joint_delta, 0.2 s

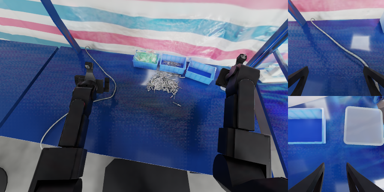R joints -15 7 -12 -91 0 -14 79, 569 -352 101, 43 -20 -88, -45 -89 -1, 40. L joints 7 -7 -1 86 0 -1 -34, 616 252 77, 85 5 -52, -1 -99 -13, 99. Torso joints 40. Base. Camera 221 23 584, 50 -1 -86, -1 -100 1

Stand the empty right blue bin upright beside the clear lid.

R500500500500500500500501 B510501503
